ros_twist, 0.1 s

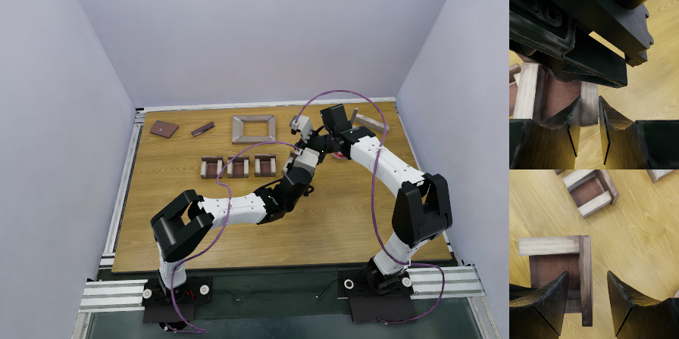R 373 -106 162, 35 62 -71, 86 -51 -2, 40. L 317 -107 155, 82 -46 -33, -49 -87 -1, 16. Camera -171 49 970, 53 0 -85, -4 -100 -2

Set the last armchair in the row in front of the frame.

right_twist: {linear: {x: 0.000, y: 0.000, z: 0.000}, angular: {x: 0.00, y: 0.00, z: 0.00}}
right_gripper: {position: 0.029}
left_twist: {linear: {x: 0.000, y: 0.000, z: 0.000}, angular: {x: 0.00, y: 0.00, z: 0.00}}
left_gripper: {position: 0.012}
